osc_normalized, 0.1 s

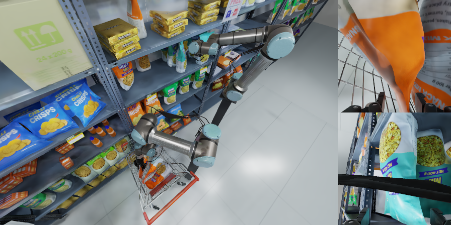R 393 -366 252, 12 -94 -31, 99 12 0, 87. L 439 649 -610, -24 42 -88, -96 -24 15, 48. Camera 5 788 844, 32 -50 -81, -84 -54 0

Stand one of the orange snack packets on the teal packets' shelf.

[0.000, 0.000, 0.000, 0.000, 0.000, 0.000, -0.99, 0.014, -0.033, 0.045, -0.018, -0.006, 0.017, 0.85]
